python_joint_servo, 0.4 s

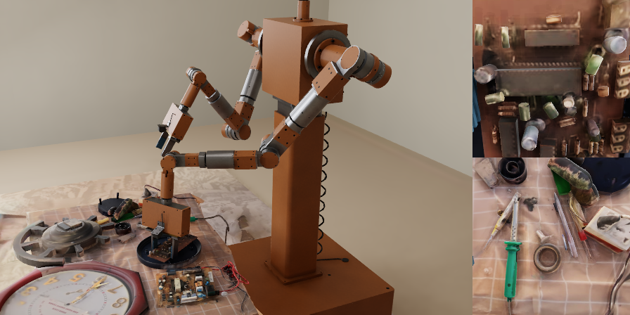R joints 120 -106 -99 -110 -20 112 6, 458 -176 264, 49 -5 -87, -9 -100 0, 88. L joints -118 -116 110 -50 19 83 -66, 555 130 32, 11 8 -99, 57 -82 0, 71. Torso joints 33. Base. Camera 965 1624 908, -38 -86 -34, -91 40 0
right.servo_j([2.093, -1.854, -1.721, -1.913, -0.354, 1.946, 0.101])
right.gripper.move(0.088)
left.servo_j([-2.068, -2.018, 1.913, -0.879, 0.327, 1.451, -1.150])
left.gripper.move(0.071)
torso.move(0.033)
base.move(0.000, 0.000, 0.000)

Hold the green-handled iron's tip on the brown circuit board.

left.servo_j([-2.066, -1.978, 2.010, -0.901, 0.234, 1.448, -1.010])
left.gripper.move(0.058)
